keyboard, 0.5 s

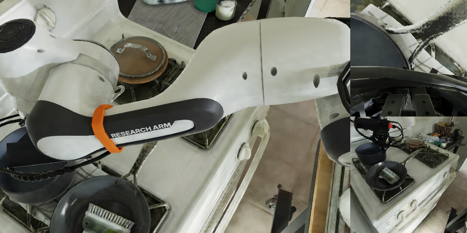R -231 659 335, -3 100 -1, 99 3 14, 5. Camera 785, 0 84 55, 100 0 0

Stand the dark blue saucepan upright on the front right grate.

> f1 x5
